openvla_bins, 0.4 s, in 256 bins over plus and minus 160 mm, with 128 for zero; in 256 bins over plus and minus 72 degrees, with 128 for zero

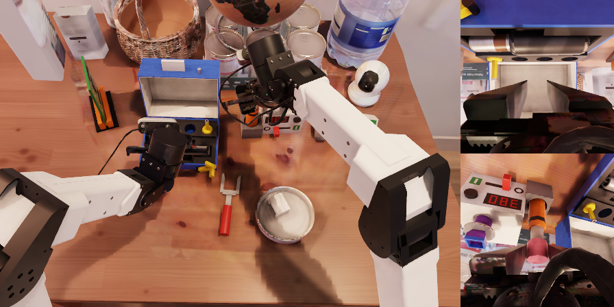R 54 -121 807, -18 -6 98, -95 26 -16, 30. L -127 -42 828, 1 -50 87, -100 -3 0, 24. Camera 778, 1 -49 -87

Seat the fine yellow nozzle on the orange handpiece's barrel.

128 128 128 128 128 129 53 128 128 128 128 128 128 69
